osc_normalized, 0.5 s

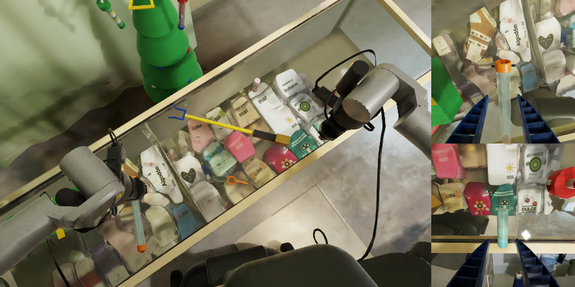R 353 -358 36, 0 0 -100, 35 -94 0, 40. L 323 241 43, 0 1 -100, -5 -100 -1, 44. Camera 186 31 910, 25 -6 -97, -25 -97 0

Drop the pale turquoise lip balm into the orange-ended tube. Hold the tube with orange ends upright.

[0.003, -0.001, -0.015, -0.001, -0.006, 0.001, 0.21, -0.002, -0.003, -0.015, 0.000, 0.000, 0.000, 0.13]
